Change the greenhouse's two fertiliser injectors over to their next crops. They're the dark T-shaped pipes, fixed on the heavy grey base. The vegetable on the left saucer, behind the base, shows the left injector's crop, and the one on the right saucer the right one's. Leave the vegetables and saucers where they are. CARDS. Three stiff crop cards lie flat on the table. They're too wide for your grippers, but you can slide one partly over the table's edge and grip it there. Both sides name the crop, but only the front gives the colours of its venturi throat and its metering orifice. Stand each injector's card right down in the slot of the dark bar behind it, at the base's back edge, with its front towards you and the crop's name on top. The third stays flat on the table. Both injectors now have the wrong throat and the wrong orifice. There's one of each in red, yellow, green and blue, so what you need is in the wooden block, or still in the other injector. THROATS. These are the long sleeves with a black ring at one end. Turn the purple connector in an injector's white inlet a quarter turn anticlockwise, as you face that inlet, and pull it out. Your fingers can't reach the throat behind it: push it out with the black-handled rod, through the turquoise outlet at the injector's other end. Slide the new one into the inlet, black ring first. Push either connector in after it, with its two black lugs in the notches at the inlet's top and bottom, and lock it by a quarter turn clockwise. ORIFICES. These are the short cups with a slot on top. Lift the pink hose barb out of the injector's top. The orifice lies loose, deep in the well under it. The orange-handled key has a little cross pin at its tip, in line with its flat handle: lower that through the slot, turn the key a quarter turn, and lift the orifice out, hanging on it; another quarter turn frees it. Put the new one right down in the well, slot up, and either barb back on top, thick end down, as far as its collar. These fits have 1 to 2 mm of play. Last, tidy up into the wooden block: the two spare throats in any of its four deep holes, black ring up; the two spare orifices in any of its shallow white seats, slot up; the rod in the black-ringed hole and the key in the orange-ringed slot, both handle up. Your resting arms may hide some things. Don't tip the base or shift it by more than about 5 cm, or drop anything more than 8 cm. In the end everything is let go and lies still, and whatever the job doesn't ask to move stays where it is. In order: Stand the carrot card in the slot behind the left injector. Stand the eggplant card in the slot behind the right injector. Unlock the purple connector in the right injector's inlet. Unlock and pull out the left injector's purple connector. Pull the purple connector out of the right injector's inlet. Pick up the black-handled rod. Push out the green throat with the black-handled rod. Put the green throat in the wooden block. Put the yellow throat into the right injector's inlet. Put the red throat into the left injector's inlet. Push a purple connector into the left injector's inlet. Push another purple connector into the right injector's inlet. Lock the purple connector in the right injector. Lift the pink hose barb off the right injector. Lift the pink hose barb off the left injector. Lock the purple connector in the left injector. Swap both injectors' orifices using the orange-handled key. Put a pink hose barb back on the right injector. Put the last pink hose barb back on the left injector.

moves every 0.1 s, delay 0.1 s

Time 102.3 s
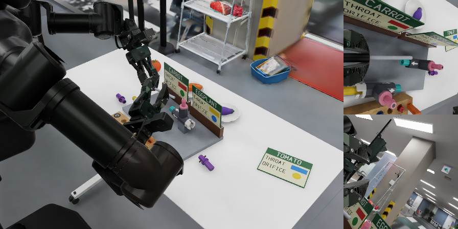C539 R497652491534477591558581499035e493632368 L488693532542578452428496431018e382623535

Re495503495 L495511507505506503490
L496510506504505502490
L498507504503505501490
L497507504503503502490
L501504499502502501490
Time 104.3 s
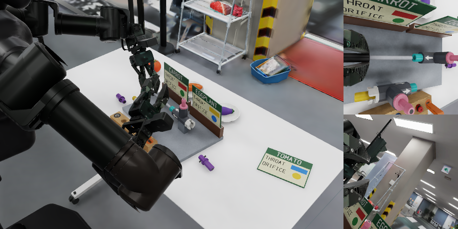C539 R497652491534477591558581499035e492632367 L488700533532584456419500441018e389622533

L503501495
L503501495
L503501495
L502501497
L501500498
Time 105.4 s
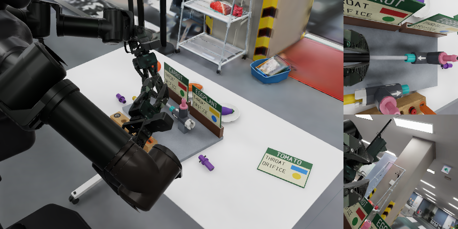C539 R497652491534477591558581499035e492632367 L492700528532584456420500440018e391623532

L513501481
L513501482
L508500490
L506500492
L506500491
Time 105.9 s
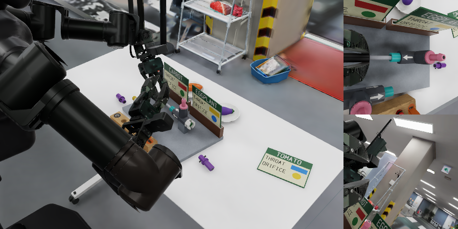C539 R497652491534477591558581499035e492632367 L497700519532584456420500441018e396623529

L508500490
L506500493
L504500495
L503500495
L504500494
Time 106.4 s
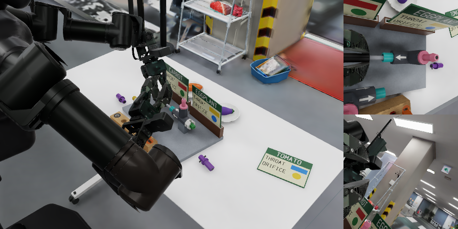C539 R497652491534477591558581499035e492632367 L500700515532584456420500441018e398623527

L505500494
L505500494
L502501497
hold
hold
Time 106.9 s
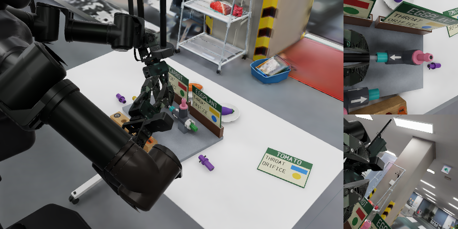C539 R497652491534477591558581499035e492632367 L502700513532584456419500441018e399623526

hold
L494501508
L489501515
L483500524
L480500527
L479500529
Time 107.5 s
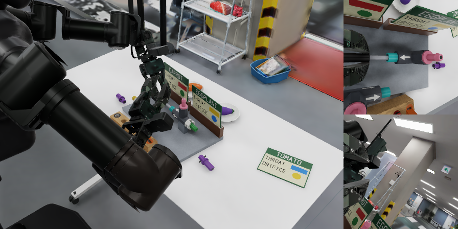C539 R497652491534477591558581499035e492632367 L497700520532584456419500441018e395623529

L479500529
L479500529
L478500530
L484484520501503496490
L490469511504506493490
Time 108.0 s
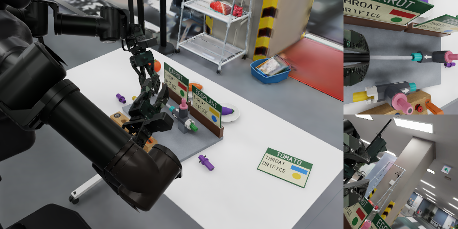C539 R497652491534477591558581499035e492632367 L487699533532584456419501442018e387622534

L496466502506510490490
L498471499508512487490
L496476498509512487490e476499507
L495477498509513488490
L496477497509513488490
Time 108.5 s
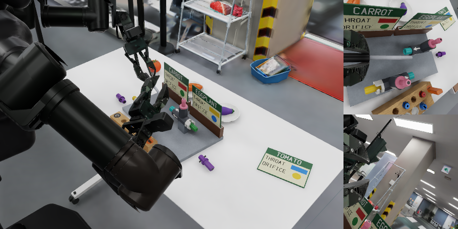C539 R497652491534477591558581499035e492632367 L484685534540582460411524460018e375619540

L496477499510512488490
L496477498511511489490
L496477498511511489490
L496476497511512489490
L495476498512512490490
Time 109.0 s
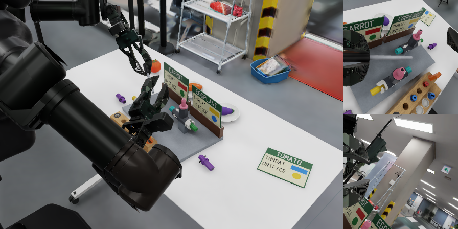C539 R497652491534477591558581499035e492632367 L482674532549580465413548487018e366615542

L495477497513512490490
L495478497513511490490
L494480496512511490490
L493481494512512490490
L492483494513511490490
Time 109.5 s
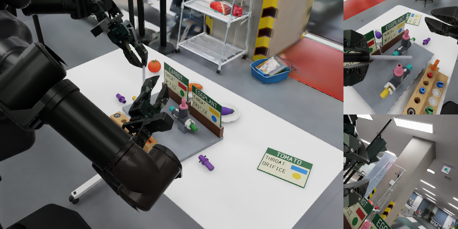C539 R497652491534477591558581499035e492632367 L479663529557577472425563521018e357611544

L492483493513511490490
L490486492513511491490
L489488491513511491490
L487490489513512491490e481498498
L486493488513511491490e480499497
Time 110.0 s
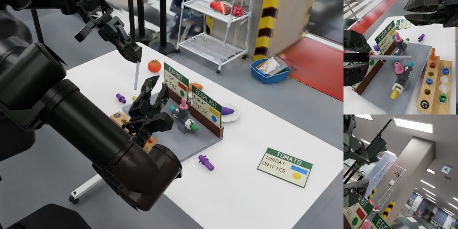C539 R497652491534477591558581499035e492632367 L475656525564573478442566549018e350608544

L485496487513510491490
L482498485514511492490
L482501484515510493490
L483502485515509494490
L484504485515510494490
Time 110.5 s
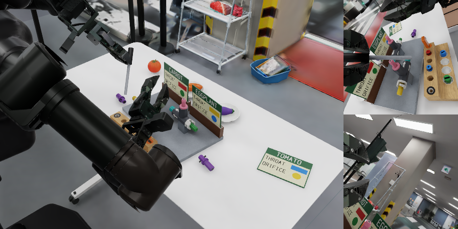C539 R497652491534477591558581499035e492632367 L467655517572568484465554576018e338605542

L485505486515510493490
L485509486515509493490
L485512486515509494490
L486515487515509495490
L487516489515509495490
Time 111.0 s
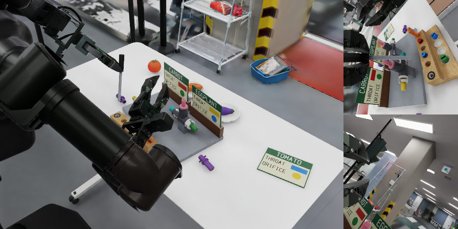C539 R497652491534477591558581499035e492632367 L461658512578562490484534593018e330603540

L488519489515508495490
L489521490515508495490
L492515492508505498490
L493513494506503499490
L495511496509504497490
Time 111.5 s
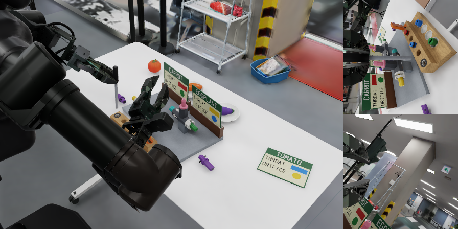C539 R497652491534477591558581499035e492632367 L457666508582558494499511599018e326604538

L494513494508504498490
L496508496504502499490
L498507498
L499507499501500500490
L499508499
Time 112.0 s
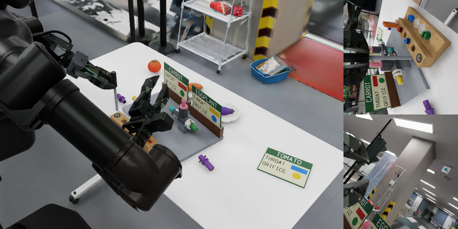C539 R497652491534477591558581499035e492632367 L456671507583556497503502600018e325606537

L499508499501501500490
L499508500
L499506499
L500503499
hold
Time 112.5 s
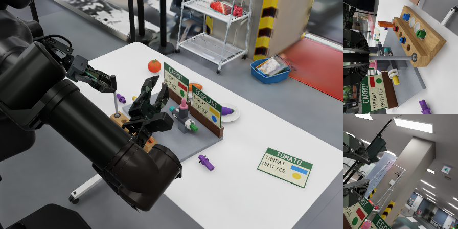C539 R497652491534477591558581499035e492632367 L455674506583556497504500600018e325607536

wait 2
L499503499
L498506499
L498508499
L499508499
L500508499
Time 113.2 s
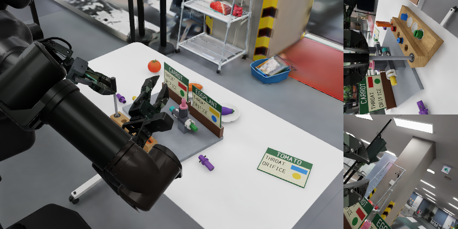C539 R497652491534477591558581499035e492632367 L455676506583556497504500600018e325608536

L500509499
L499512500
L499513500
L499512500
L500508499
